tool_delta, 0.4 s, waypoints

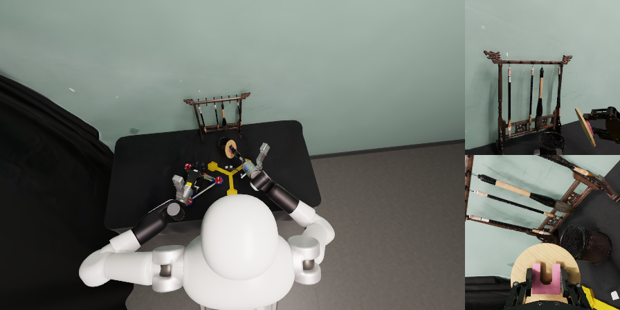R -16 1061 547, -48 33 81, 46 88 -9, 38. L -188 1026 445, 36 5 93, 93 -8 -35, 22. Camera 1267, -2 90 44, 100 2 0

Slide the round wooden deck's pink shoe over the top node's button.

R470465492518500511462 L497537514503510495499
